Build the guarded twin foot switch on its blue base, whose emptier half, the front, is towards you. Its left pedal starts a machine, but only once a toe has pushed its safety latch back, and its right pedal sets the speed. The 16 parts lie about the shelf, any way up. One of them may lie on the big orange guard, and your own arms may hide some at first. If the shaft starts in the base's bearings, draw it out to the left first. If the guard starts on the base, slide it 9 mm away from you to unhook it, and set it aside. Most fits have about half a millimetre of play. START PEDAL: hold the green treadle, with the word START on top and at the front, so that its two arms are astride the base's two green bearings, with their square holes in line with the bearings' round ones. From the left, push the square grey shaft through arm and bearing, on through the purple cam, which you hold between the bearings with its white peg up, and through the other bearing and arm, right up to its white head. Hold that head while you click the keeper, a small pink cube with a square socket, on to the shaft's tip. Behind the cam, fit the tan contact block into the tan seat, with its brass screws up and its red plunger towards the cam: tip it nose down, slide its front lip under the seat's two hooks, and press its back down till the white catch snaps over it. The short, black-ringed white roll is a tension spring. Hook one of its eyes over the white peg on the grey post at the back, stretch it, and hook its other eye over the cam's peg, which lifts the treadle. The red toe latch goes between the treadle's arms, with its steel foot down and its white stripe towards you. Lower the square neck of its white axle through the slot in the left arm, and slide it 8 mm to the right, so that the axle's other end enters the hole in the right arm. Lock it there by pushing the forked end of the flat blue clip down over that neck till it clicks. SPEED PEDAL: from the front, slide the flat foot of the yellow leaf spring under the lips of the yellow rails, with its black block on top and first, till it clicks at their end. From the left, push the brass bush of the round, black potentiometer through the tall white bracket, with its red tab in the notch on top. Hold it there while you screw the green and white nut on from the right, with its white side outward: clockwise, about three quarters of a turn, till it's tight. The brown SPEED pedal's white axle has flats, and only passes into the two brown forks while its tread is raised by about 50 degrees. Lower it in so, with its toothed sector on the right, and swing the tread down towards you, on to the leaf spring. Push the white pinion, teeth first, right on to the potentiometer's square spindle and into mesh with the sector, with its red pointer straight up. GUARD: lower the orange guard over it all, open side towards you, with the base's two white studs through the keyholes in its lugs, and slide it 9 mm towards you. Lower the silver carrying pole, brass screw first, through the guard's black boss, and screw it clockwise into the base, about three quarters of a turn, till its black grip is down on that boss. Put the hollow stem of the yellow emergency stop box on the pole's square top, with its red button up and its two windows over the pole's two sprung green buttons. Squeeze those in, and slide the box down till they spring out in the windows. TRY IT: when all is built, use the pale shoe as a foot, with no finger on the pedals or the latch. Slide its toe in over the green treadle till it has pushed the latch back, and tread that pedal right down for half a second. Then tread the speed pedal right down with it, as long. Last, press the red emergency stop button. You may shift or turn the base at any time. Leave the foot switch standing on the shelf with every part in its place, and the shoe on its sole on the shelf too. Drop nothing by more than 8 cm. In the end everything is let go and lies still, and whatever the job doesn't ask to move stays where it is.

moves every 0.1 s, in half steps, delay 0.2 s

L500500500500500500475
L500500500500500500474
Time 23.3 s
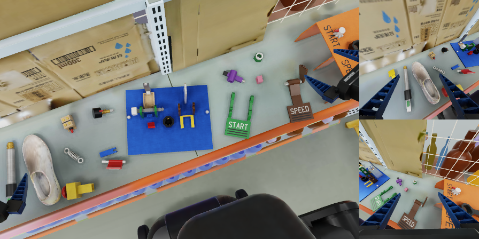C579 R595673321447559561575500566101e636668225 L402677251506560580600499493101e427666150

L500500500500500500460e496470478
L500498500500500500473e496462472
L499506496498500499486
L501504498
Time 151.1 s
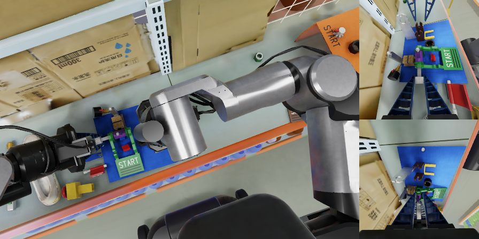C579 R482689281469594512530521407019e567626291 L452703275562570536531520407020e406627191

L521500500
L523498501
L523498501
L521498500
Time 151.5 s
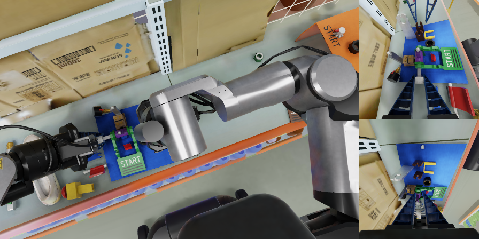C579 R482689281469594512530521407019e567626291 L453703276561570536531520407020e406627191

L521498498
L521498498
L521498500
L523498501
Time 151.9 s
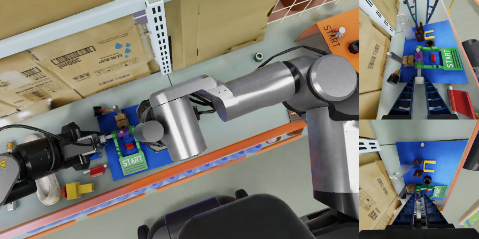C579 R482689281469594512530521407019e567626291 L455703277561570536531520407020e406627192

L521498500
L517498499
L513498498
L511498497
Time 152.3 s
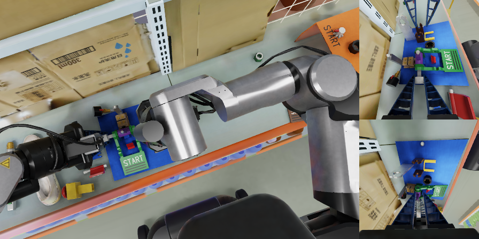C579 R482689281469594512530521407019e567626291 L456703277562570536531520407020e406627193

L511498497
L511498497
L509498497
L509498497
L509498497
L509498497
L509498497
L507500498
L505500497
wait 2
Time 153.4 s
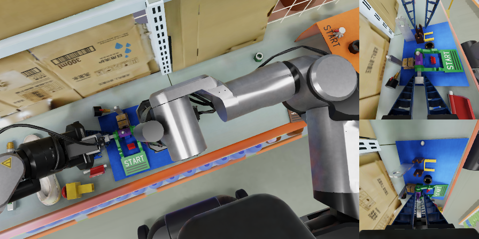C579 R482689281469594512530521407019e567626291 L457703277562570535530520407020e406628193

hold
L499500497
L494502498503502499490
L490502497
L486504498
L484504497
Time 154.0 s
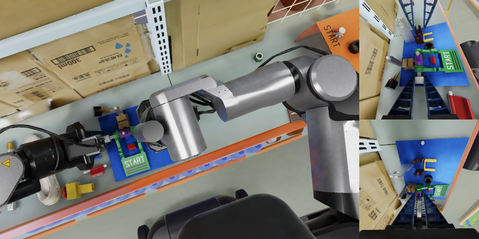C579 R482689281469594512530521407019e567626291 L458703276564569535529521407020e406628192

L484504497500498500490
L482506498
L478506497
L478506497502498501490
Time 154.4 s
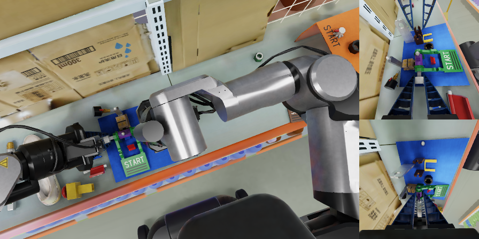C579 R482689281469594512530521407019e567626291 L457703276565567535529520407020e406628192

L476508497
L476508497
L478508497
L480508498
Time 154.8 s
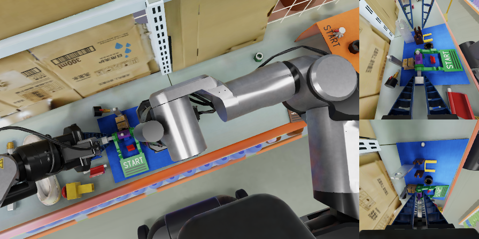C579 R482689281469594512530521407019e567626291 L456703275566566536529521407020e406629191

L480508498
L481508500
L481508500
L482508498
L482508498
L482508498
L482508498
L482508498
L484508499
L484508499
L484508499
L484508499
L484508499
L484508499
L484508499
L484508499
L484508499
L484508499
L482508498
L478508497498496508490
L474510496497496510490
L476508497497496510490
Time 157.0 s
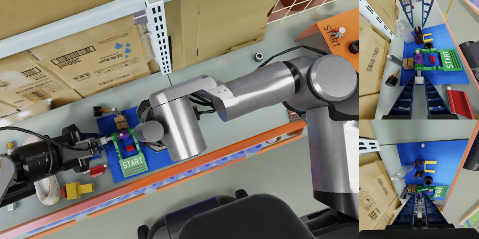C579 R482689281469594512530521407019e567626291 L455703275566567536530521407020e406629191

L476510497497496510490
L478508497498496508490
L478510497498496508490
L476510497499496510490
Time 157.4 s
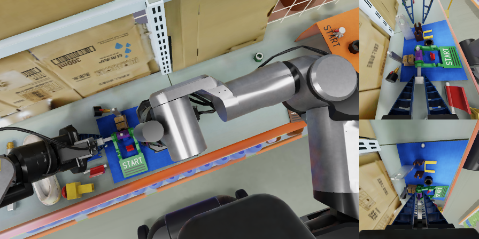C579 R482689281469594512530521407019e567626291 L453703275563570535530520407020e406627190

L476510497499496510490
L478512497497496510490
L482512498498498506490
L484510499
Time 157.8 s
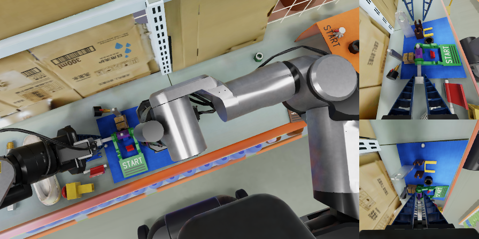C579 R482689281469594512530521407019e567626291 L452703274560572535531520407020e406625190

L484510497
L486510498
L486510498
L486510498
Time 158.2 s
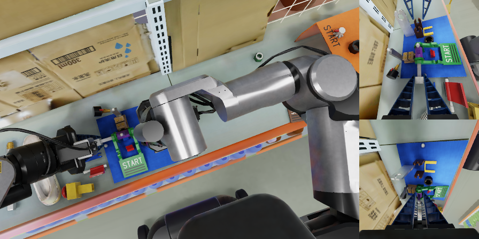C579 R482689281469594512530521407019e567626291 L451703274559573535530521407020e406625190

L486510498
L486510498
L488508498
L488508498
L490508499
L492506500
L492506500
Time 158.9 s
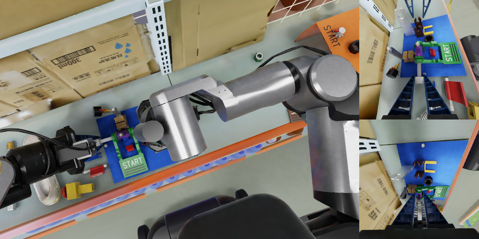C579 R482689281469594512530521407019e567626291 L451703274559573535531520407020e406625190

L492506500
L492506500
L492506500
L492506500
L492506500
L492506500
L492506500
L492506500
L496504501
L499502502500496500490
L500502500
hold
L506502502
L513502504
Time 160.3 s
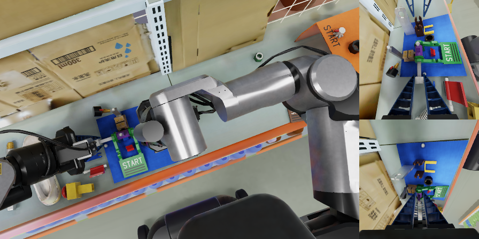C579 R482689281469594512530521407019e567626291 L451704274558573536532520407020e406625189

L513502504
L515500507
L517500505
L519500506
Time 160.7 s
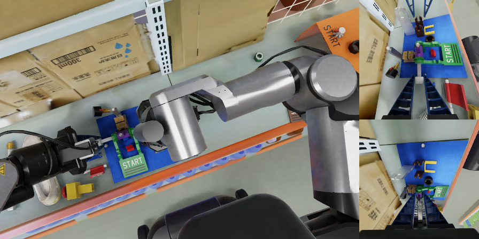C579 R482689281469594512530521407019e567626291 L452704274557573536533520408020e406625189

L517500505
L517500505
L515500505
L515500507
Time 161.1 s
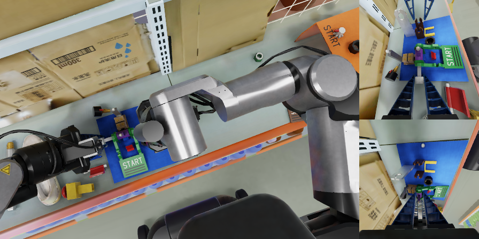C579 R482689281469594512530521407019e567626291 L454704275557573536533520408020e406625190

L518500508
L521500507
L522500505
L522500503
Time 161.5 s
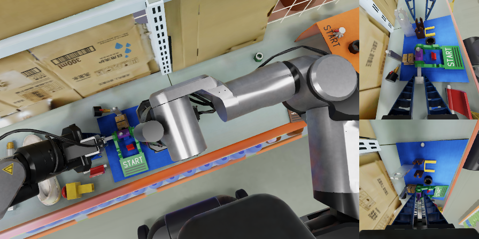C579 R482689281469594512530521407019e567626291 L454704276557574537533521408020e406625191

L523500501
L525500501
L525500501
L527500500
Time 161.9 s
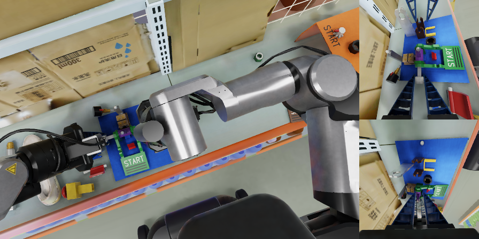C579 R482689281469594512530521407019e567626291 L455704276556574537533521408020e406625191

L527500500
L525500500
L524500497
L520500496
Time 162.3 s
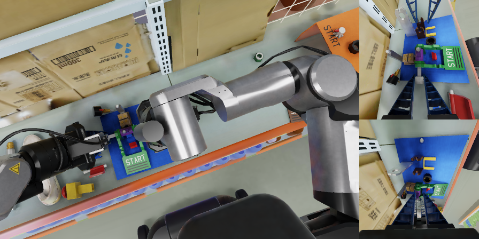C579 R482689281469594512530521407019e567626291 L456704277556574538533521408020e406625192

L520500496
L520500496
L520500496
L520500496
L520500496
L520500496
L520500496
L520500496
L520500496
L520500496
L520500496
L514500496
L510500495
L508500494
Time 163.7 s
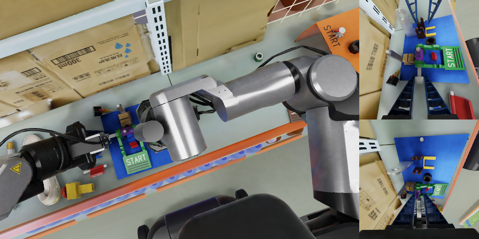C579 R482689281469594512530521407019e567626291 L457704277556574538533522408020e406626192

L504500495
L501502496
L497502495
L497502495
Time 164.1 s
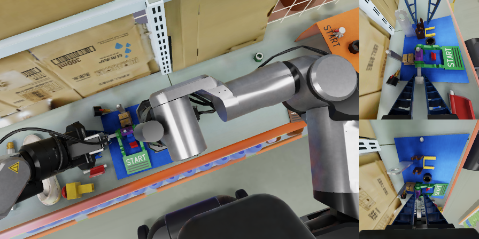C579 R482689281469594512530521407019e567626291 L457704277557573537533521408020e406626192

L495502496499502502490
L493502496
L493500496
L492500498
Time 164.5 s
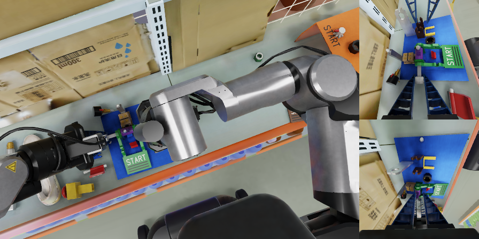C579 R482689281469594512530521407019e567626291 L455704277557573537532522408020e406626192

L492502498
L494502498
hold
hold
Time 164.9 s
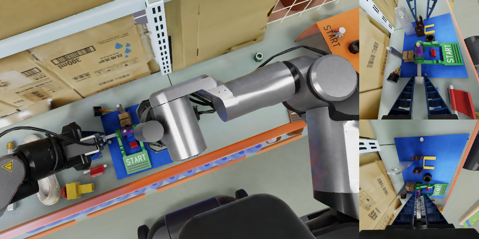C579 R482689281469594512530521407019e567626291 L454704277557573536531521408020e406626192

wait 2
L501498498499500504490
L503494499496502505490
L504494501
L506494502
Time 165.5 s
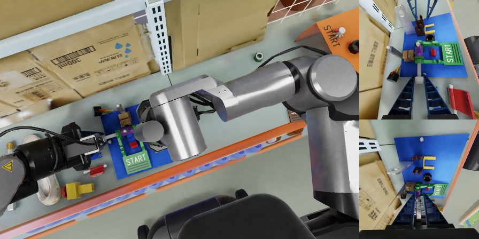C579 R482689281469594512530521407019e567626291 L454704276556575536532521407020e406626192

L514496502
L520496504
L520496504
L520496504
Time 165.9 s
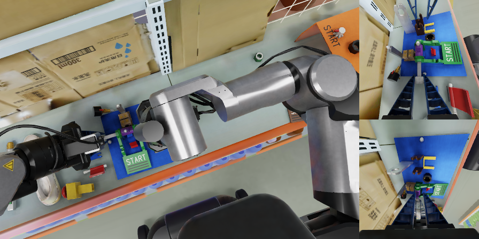C579 R482689281469594512530521407019e567626291 L454704277555576535531520407019e406625193

L521496507
L521496507
L519496506
L518496503
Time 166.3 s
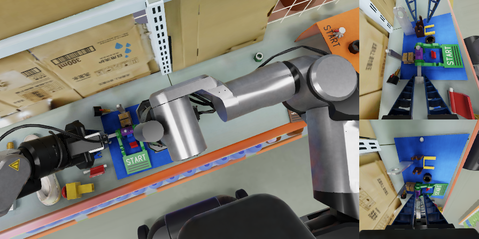C579 R482689281469594512530521407019e567626291 L456704277555576535531520407019e406625194

L518496503
L517496505
L517496505
L517496505
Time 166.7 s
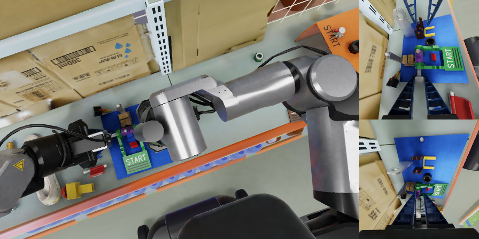C579 R482689281469594512530521407019e567626291 L458704278555576535531520407019e406626195

L517496505
L517496505
L513496504
L513496504
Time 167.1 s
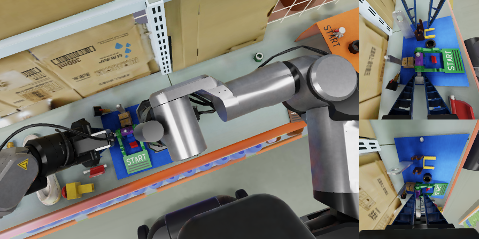C579 R482689281469594512530521407019e567626291 L460704278555576535531520407019e407626195

L515496505
L517496505
L517496505
L515496505
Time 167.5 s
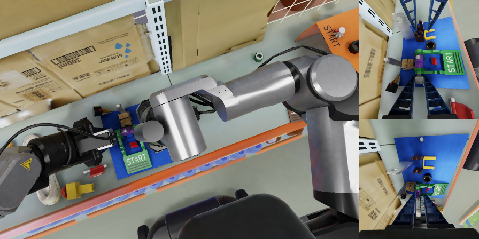C579 R482689281469594512530521407019e567626291 L461704279555576535531520407019e407626196

L513496504
L513496504
L512496502
L512496502
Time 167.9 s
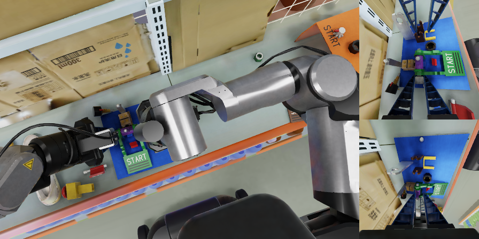C579 R482689281469594512530521407019e567626291 L461703279555576535531520407019e407626196

L512496502
L512496502
L512496502
L512496502
L512496502
L512496502
L512496502
L512496502
L512496502
L506496500
L499496497
L495496496
L493496496
L492498498
L492498498
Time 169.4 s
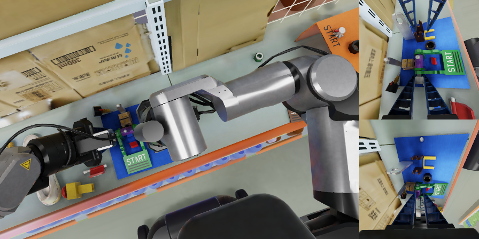C579 R482689281469594512530521407019e567626291 L460703279556576535530521407020e407626196

L493498496
L493498496
L495498496
L495498496
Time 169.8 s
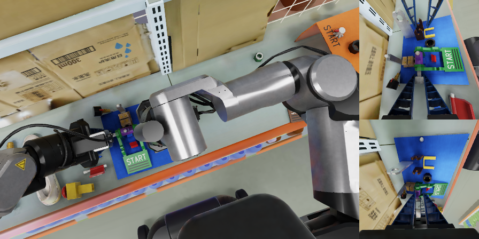C579 R482689281469594512530521407019e567626291 L458703278556575535530521407020e406626195

L495498496
L495498496
hold
L499498497501498498490
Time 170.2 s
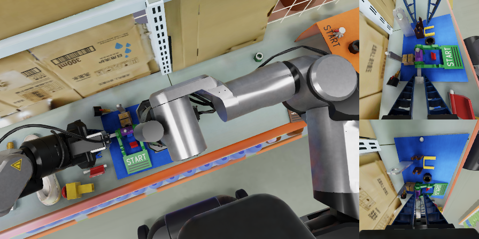C579 R482689281469594512530521407019e567626291 L456703277556575535530521407020e406625194

L497498497
L495498496
L494498498
L494498498
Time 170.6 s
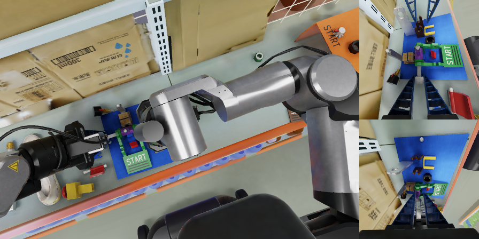C579 R482689281469594512530521407019e567626291 L455703277556575536531521407020e406625193

hold
hold
hold
hold
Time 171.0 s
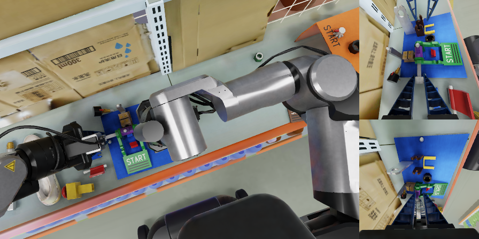C579 R482689281469594512530521407019e567626291 L454703277556575536531521407020e406625192

hold
L500498500
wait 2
L500500500
L508500502
L513500504
L513500506
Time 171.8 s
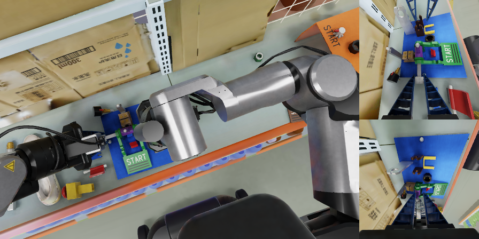C579 R482689281469594512530521407019e567626291 L454703277556575536532520407020e406625192

L515500505
L517500505
L517498505
L515498505
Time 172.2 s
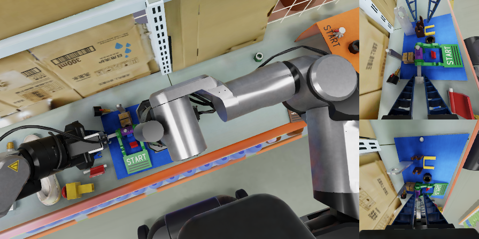C579 R482689281469594512530521407019e567626291 L456704277556575536532520407020e406625193

L515500505
L517500505
L518498508
L519498506
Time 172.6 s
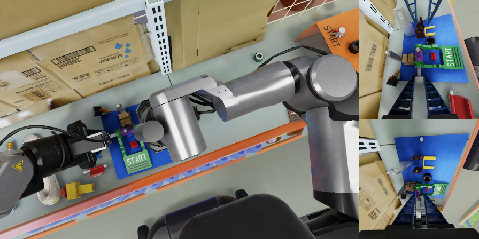C579 R482689281469594512530521407019e567626291 L457704278555576536532520407020e406625194

L519498506
L519498506
L519498506
L515498505
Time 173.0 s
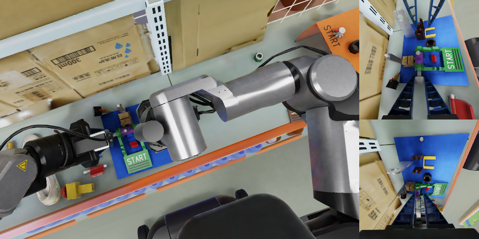C579 R482689281469594512530521407019e567626291 L459704278555576535532520407019e406626195

L515498505
L517498505
L519498506
L517498505
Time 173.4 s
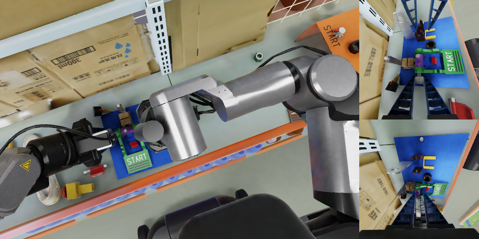C579 R482689281469594512530521407019e567626291 L461704279555576535532520407019e407626196

L513498504
L513498504
L511498504
L511498504
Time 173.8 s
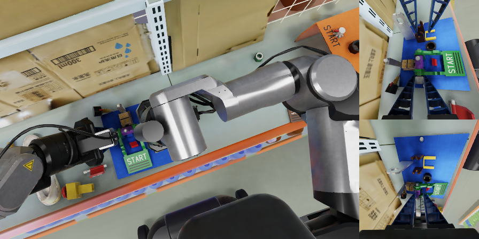C579 R482689281469594512530521407019e567626291 L461704279555576535532520407019e407626196

L512498502
L512498502
L512498502
L512498502
L512498502
L512498502
L512498502
L512498502
L512498502
L512498502
L508498502
L504500501
L500500500500500500490
L502500501500500500514
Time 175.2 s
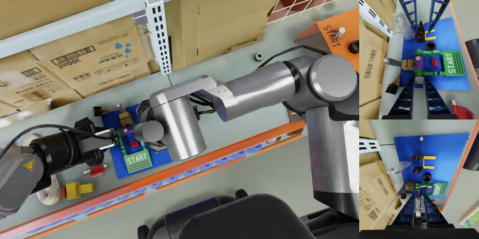C579 R482689281469594512530521407019e567626291 L462704279555575536532521407019e407626196

L502500501500500500509
L503500499500500500506
hold
hold
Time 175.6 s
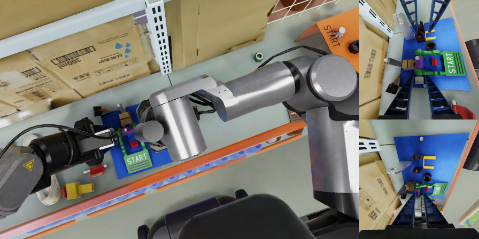C579 R482689281469594512530521407019e567626291 L461703279555575536532521407028e407626196

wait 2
L500502500501502496500
L496502499502504492500
L493502496501504490500
L493504496502504488500
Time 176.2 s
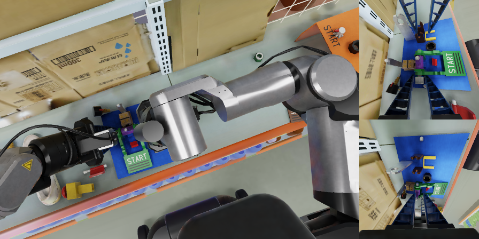C579 R482689281469594512530521407019e567626291 L461703279558573536531521407027e407627196

L492504498502504488500
L495506496500502494500
L499504497
L503502499498500499473
